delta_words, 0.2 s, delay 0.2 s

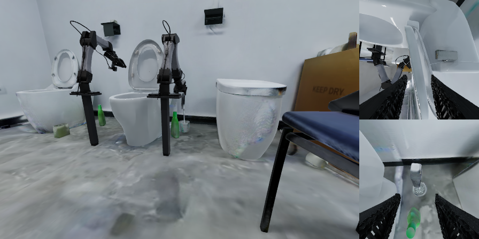R 20 144 1355, 22 72 65, 95 0 -32, 68. L -519 -102 1444, 80 60 -7, 9 -1 100, 48. Camera 527, 0 28 96, 100 0 0

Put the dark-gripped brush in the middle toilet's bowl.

R right 1 up 3 away 7 tipaway 1 cw 1 close 1 L right 12 up 4 away 1 tipnear 7 ccw 3 tipright 4 close 1
